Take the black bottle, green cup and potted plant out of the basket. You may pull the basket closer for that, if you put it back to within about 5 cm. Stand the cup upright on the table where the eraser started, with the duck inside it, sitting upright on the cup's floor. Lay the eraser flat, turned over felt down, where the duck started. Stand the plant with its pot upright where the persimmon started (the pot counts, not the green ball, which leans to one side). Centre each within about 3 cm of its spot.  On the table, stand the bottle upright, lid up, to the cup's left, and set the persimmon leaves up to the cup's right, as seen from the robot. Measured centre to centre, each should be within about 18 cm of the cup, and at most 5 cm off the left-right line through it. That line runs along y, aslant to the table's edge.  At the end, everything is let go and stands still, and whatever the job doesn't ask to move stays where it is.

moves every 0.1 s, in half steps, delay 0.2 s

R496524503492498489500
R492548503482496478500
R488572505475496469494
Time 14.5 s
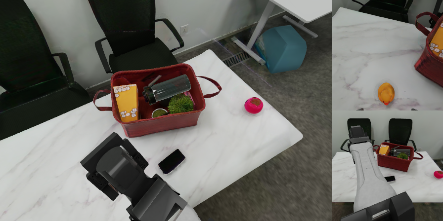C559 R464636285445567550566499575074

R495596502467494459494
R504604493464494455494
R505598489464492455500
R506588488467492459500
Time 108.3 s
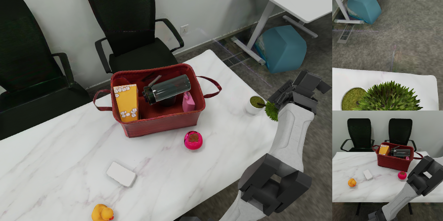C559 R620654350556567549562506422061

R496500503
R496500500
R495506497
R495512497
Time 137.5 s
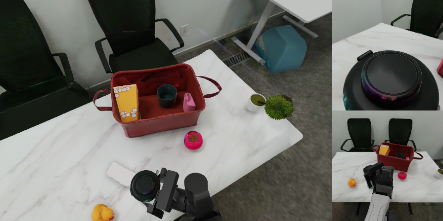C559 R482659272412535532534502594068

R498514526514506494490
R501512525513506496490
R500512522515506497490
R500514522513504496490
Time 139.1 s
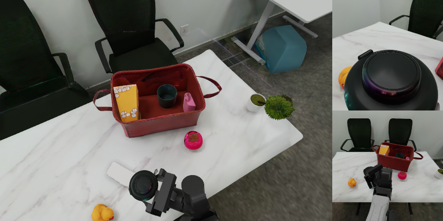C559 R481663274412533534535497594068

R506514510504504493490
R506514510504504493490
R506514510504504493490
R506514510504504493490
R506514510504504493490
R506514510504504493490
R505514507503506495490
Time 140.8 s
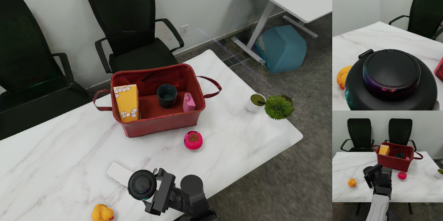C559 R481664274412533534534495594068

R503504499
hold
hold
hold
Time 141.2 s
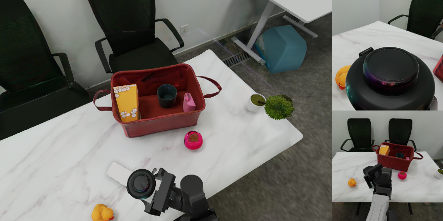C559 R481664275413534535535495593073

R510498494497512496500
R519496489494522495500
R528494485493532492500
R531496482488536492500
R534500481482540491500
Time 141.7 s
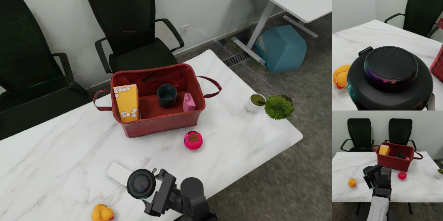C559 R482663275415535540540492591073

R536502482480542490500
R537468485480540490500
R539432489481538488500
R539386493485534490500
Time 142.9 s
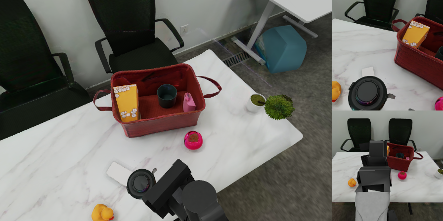C559 R496631277444553564572493569067

R500466567501498503500
R494464546504494506500
R489460557508494506495
R488458568510496507495
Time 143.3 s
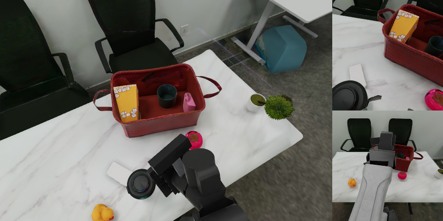C559 R499632288451562562576495565063

R486454580512498506500
R487456592514500507500
R488458595514500507500
R489458597514500507500
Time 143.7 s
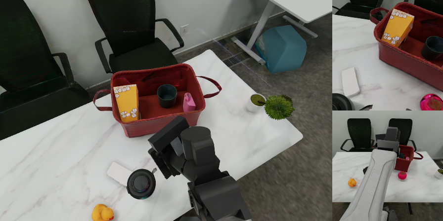C559 R499633298453564561577496564057

R487460601514500507491
R485464600514500507491
R486468603514500507500
R489466575514500507500
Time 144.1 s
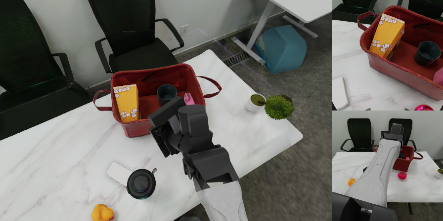C559 R499633312456565562579495562048

R488470577515500505500
R488474581515502505500
R490478600513502505500
R494478578513502505500
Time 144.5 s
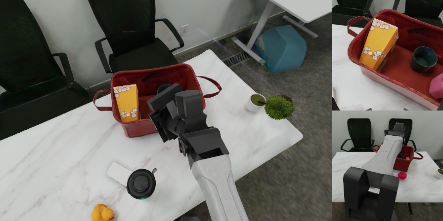C559 R498635323456565563579495561048

R496482579512504504500
R497482581513504505500
R494486600514506503500
R498488580512506504500
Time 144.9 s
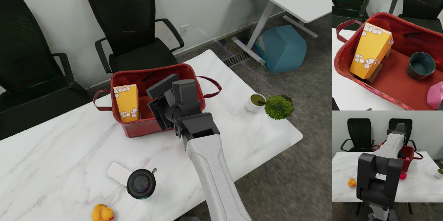C559 R497637333457565563580495560048

R499492578510506503500
R500492583512506504500
R499494600513508502500
R502494580513508502500
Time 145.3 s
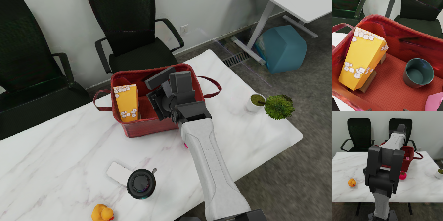C559 R495641344458565563580495559048

R501502577510508503500
R498504580510506503500
R496504592512506504500
R500502576510506503500
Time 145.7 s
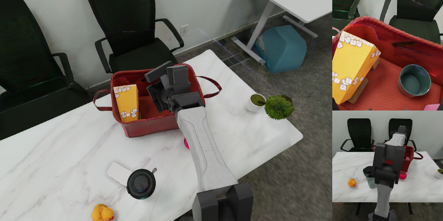C559 R495645354459565564581494558048

R501504561509506505495
R500500554509506505495
R497496555512506504500
R499496551511506505500
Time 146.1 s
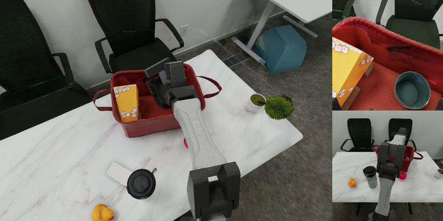C559 R494651362460565565582493557043

R498496544509504505500
R497492541509504505500
R497488541509504505500
R496486538509504505500
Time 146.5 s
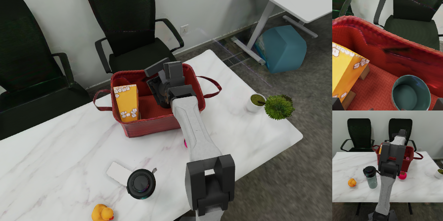C559 R493654367461565565582493557043

R497488537509504505500
R498492535509504505500
R498488530509504505500
R497484528508504506500
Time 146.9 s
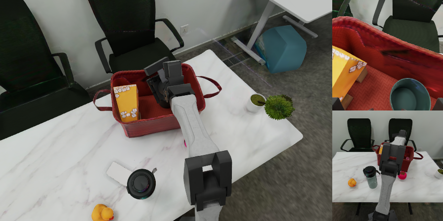C559 R493656369461565566582492557043

R498480526508504506500
R499478524508504506500
R499480524508504506500
R498480521506504505500
R498480521506504505500
R498482521506504505500
R499484520506504505500
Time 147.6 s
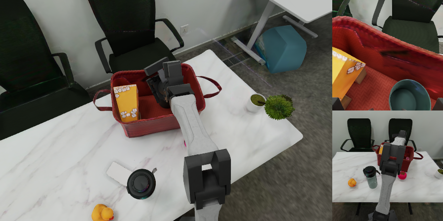C559 R493656370461564566582492556043

R499484520506504505500
R499484520506504505500
R499484520506504505500
R499484520506504505500
R499486520506504505500
R500486518504504504500
R500488513
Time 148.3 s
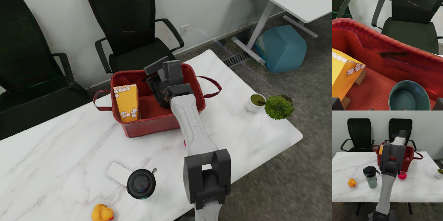C559 R493656371461563567582492556043

R502490510
R503494508
R504496506
R502498505
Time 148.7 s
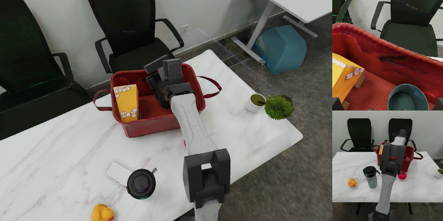C559 R492654372461562568583492555043

R504498506
R504498506
R502498505
R502498505
R504496506
R504498506
R499526515495502497489
R495554524487502491489
R491578527479504487500
R495578511477502488505
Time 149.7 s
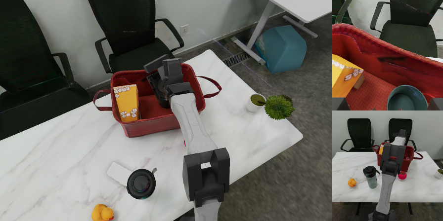C559 R492655374461562568583491555032

R496574494479500489500
R493560487482498491500
R489534490489498495500
R489530495494498495500
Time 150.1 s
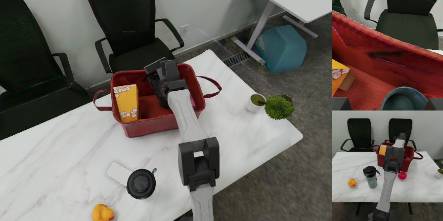C559 R493667379466569564584492553033

R489530495496498496500
R489534495
R489532495
R489536495
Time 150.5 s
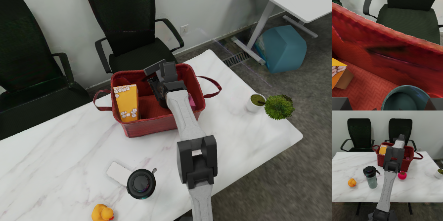C559 R493670379467570563584492553033

R491540495496496498500
R489544495495496497500
R489546495495496497500
R489546495495496497500
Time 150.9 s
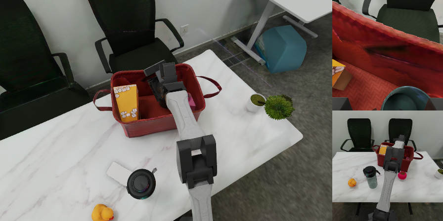C559 R493672379467570563584492553033

R489538495
R490532493
R490526493
R491524491
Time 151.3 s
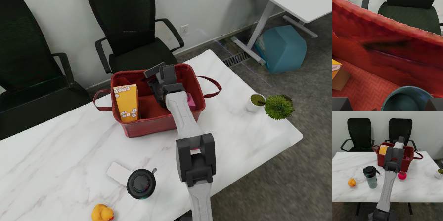C559 R493675380467571563584492553033

R491524491
R489524490
R489526490
R491526491
R491526491
R490526488
R490526488496496498500
R492526489496496498500
R489522490
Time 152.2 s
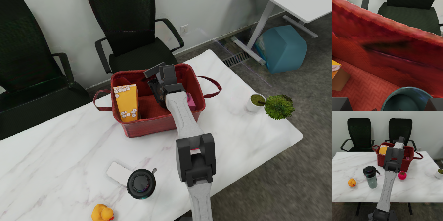C559 R493675380467570563584492553033

R490516493
R490514493
R490514493
R491514491
R491514491
R491514491
R491514491
R491516491
R491516491
R491512491
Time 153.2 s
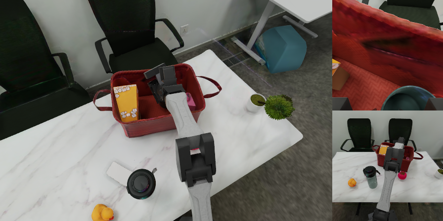C559 R493677380467571563584492553033

R490510493
R492510494
R492510494
R492510494498496499466
R492508494498496499466
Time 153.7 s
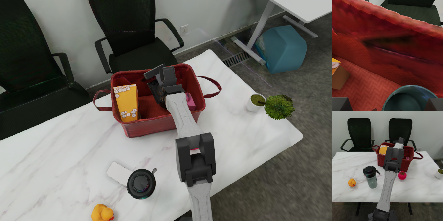C559 R492677380467571563584492553033

R492510494498496499481
R492510494496498498495
R492510494496498498495
R492510494498496499495
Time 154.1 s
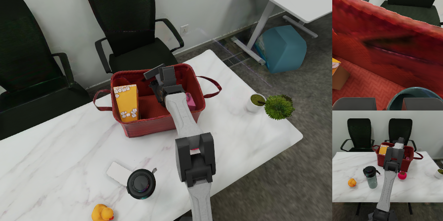C559 R492677380467571563584492553005

R491472491506496501495
R491434487514496503495
R490396479518496505495
R489358474521496504495
R489320470522496505495
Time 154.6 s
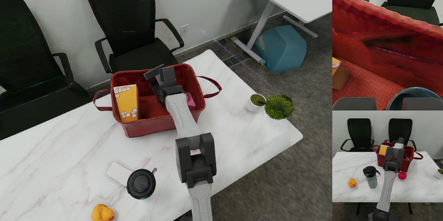C559 R493677379467570563584491553005

R489340472521498504495
R492336462516498504495
R495338453511498501495
R498330438506498501495
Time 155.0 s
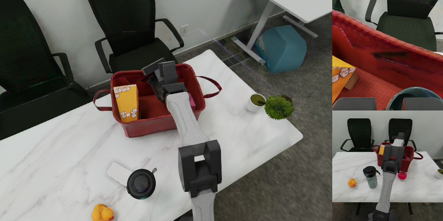C559 R492662376466566567584489553005

R499356445506500501495
R500346433508500502495
R501344422506500501495
R502374434
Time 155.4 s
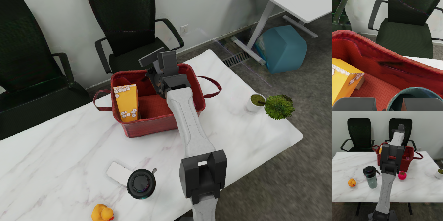C559 R491646372465564568584488554005

R506376418504494502495
R511382398502486501495
R518400381500478500495
R520408376503468499495
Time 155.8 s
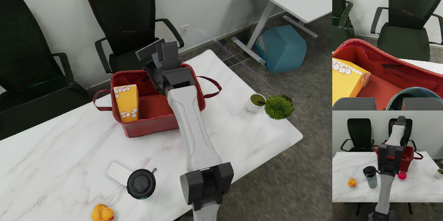C559 R492633365465564568583488554005

R515424378504464502495
R519448382502460501495
R519468384500456500495
R515476391498456499495
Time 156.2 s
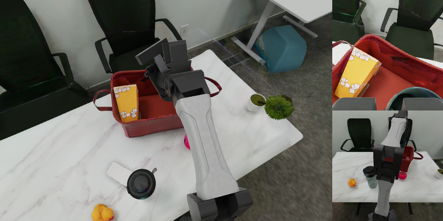C559 R494623350459565564577487563005

R512476387500452500495
R510474384504448502495
R507474398504456502495
R506476395505454503495
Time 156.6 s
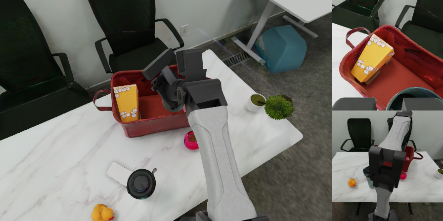C559 R498623336450567554565488575005

R505482393505450503495
R503486405505456503495
R505494402503454504495
R502504398504450504495
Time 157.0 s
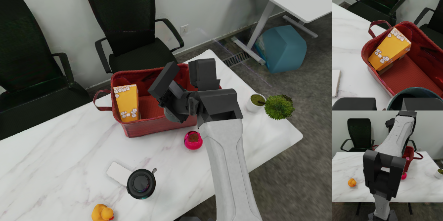C559 R500623324441568544549487586005

R500502412504458504495
R500514412503458504495
R498522416504456504495
R498520425504462504495
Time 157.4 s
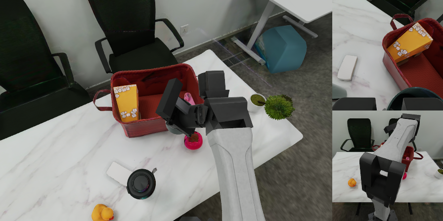C559 R503627314435570531533488594005

R498530429502464505495
R496536437505464507495
R496540437504466506495
R496546442504468506495
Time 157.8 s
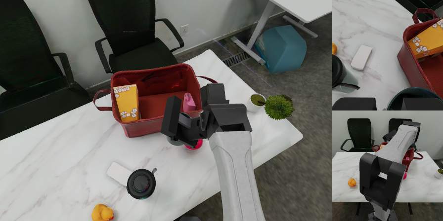C559 R504635305432571518516491598005

R494548450506468505495
R495552453506468505495
R494554459508472506495
R494552468510478507495
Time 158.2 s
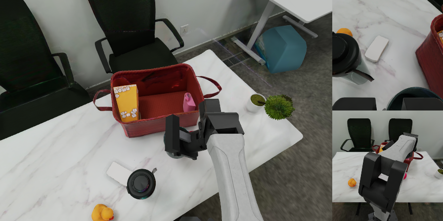C559 R505648297431573504501496600005

R495548479512482506495
R494526495517486506495
R494518504519492507495
R492516507517494506495
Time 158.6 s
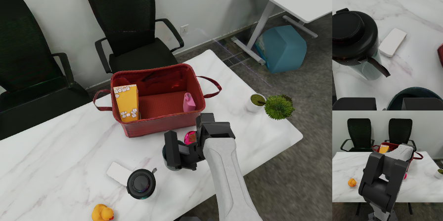C559 R505660290431572493491501600005

R492516503514496507495
R491510504514498507495
R491506504512498506495
R491502504512498506495
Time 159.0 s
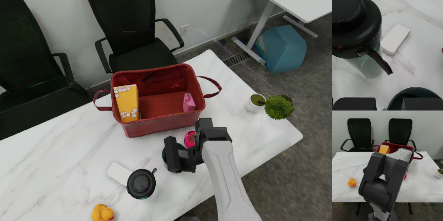C559 R505666290431572493488499599005

R489500504512498506495
R490500502511498505495
R488502501511498505495
R490496502510500507495
